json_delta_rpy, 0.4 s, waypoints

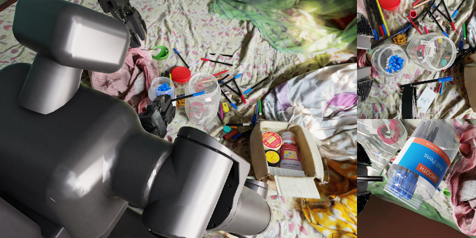R 357 2 169, 94 11 -33, 23 51 83, 7. L 427 134 319, 4 -44 -90, -98 -21 5, 25. Camera -140 -285 860, 53 27 -80, 45 -89 0

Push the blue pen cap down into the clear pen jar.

{"right": {"position": {"x": 10.9, "y": 28.6, "z": 31.0}, "rotation": {"roll": -14.1, "pitch": -19.0, "yaw": 13.4}, "grip": 0.00}, "left": {"grip": 0.30}}
